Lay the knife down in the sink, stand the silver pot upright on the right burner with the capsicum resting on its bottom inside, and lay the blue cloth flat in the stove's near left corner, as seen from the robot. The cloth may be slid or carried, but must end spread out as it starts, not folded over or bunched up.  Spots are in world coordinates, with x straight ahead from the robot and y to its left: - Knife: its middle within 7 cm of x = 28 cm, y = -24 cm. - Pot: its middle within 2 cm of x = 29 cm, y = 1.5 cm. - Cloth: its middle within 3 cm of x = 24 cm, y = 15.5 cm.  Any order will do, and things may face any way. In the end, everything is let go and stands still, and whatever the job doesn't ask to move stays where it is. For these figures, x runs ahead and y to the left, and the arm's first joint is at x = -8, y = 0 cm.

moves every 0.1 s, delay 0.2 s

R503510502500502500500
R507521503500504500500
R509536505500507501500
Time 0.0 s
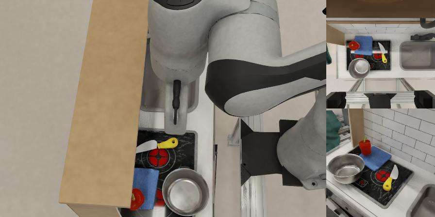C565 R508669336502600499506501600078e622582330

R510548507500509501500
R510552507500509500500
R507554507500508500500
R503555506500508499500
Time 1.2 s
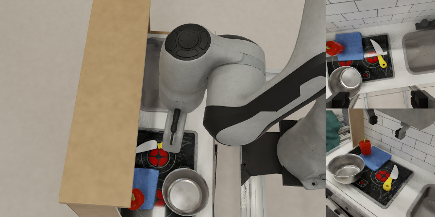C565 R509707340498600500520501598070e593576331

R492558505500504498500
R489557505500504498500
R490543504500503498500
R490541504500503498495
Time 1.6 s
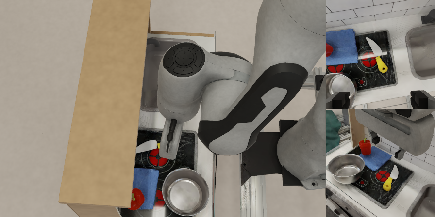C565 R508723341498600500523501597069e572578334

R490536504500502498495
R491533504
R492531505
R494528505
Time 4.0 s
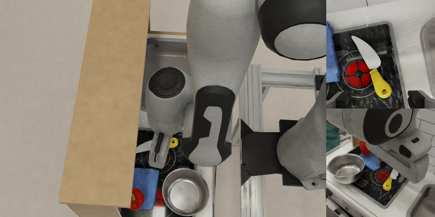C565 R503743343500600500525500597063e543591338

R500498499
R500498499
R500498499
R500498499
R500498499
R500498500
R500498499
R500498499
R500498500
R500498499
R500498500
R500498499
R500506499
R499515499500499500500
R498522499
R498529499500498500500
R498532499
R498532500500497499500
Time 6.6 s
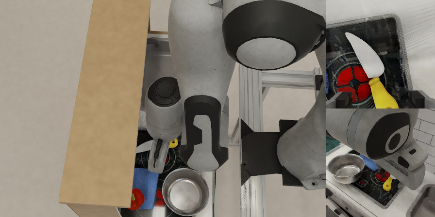C565 R502752342500600500523500597063e534599339

R500513502500498500494
R501512502500498499494
R500511502500498499494
R500510502500498499494
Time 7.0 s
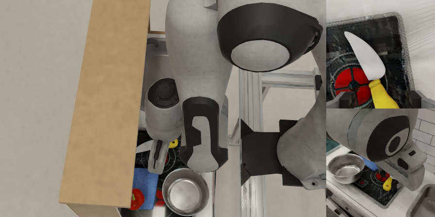C565 R502753342499600500523501597042e532601339

R500508502500499500494
R500505502500499500494
R500502502500500500494
R500499501500500500494
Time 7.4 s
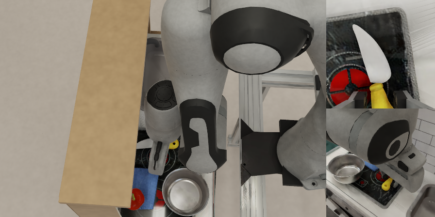C565 R502756342500600499521500598033e530603339

R500497501500501500494
R501497501500501500494
R501497501500500500495
R501497500500500500494
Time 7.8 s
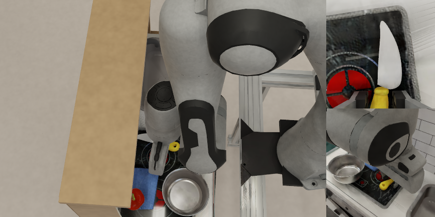C565 R502756343500600500521500598021e530603339

R501497500500500500494
R501497500500500500494
R501497500500500500507
R501497500
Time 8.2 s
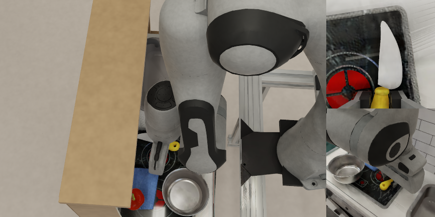C565 R502756343500600500521500598020e530603339

R501497500
R501497500
R501497500
R501497500
R501497500
R501498499
R502499499
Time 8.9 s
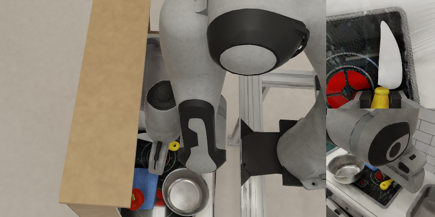C565 R502756343500600500521500598020e530603339

R502499499
R502500499
hold
hold
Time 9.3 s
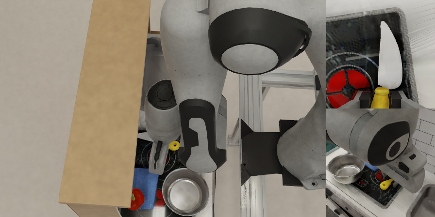C565 R502756343500600500521500598020e531602339

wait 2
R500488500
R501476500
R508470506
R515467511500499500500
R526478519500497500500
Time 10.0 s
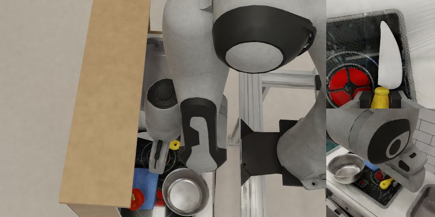C565 R502752343500600500521500598020e534600340

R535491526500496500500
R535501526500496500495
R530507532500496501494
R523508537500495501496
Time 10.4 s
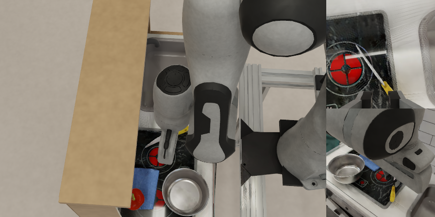C565 R510747349501600500518500598005e540594342

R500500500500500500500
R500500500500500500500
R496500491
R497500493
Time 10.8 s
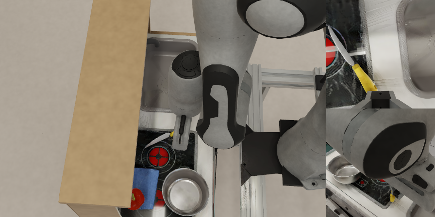C565 R516747355502600500517500599000e541594347

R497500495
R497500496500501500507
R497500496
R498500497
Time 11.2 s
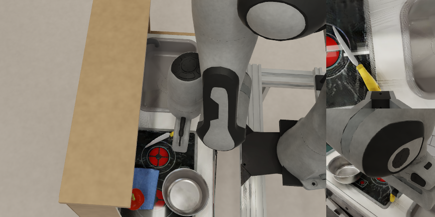C565 R515747354502600500516500599000e541594346

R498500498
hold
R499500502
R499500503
